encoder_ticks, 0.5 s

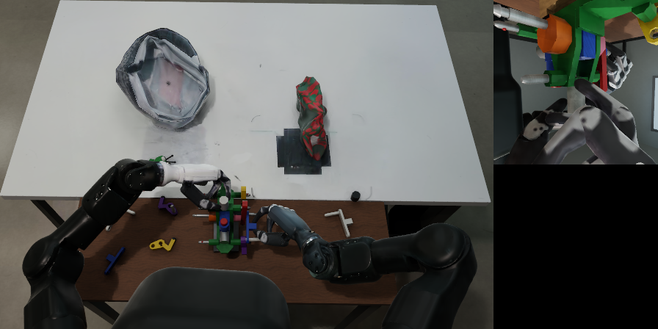R joints -78 -44 111 -22 61 11 -51, 416 -43 105, -4 97 -23, 99 7 11, 13, tips -74 93 150, -80 131 159, -83 101 130, -110 121 131, -96 103 84. L joints -58 33 -39 12 -10 8 -48, 445 28 170, -63 -73 -27, 75 -66 1, 20, tips 65 100 154, 69 143 159, 74 111 130, 101 133 132, 88 112 84. Camera 28 -40 1102, 49 2 -87, 5 -100 1
1161,1546,3308,1799,2745,2177,1472,13,-74,93,150,-80,131,159,-83,101,130,-110,121,131,-96,103,84,1393,2424,1600,2182,1936,2137,1504,20,65,100,154,69,143,159,74,111,130,101,133,132,88,112,84

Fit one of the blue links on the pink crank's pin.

1162,1547,3311,1803,2744,2168,1474,24,-74,92,151,-80,133,160,-83,101,130,-110,121,131,-96,103,84,1393,2424,1600,2182,1936,2137,1504,0,65,99,154,69,142,159,74,111,130,101,133,132,88,112,84
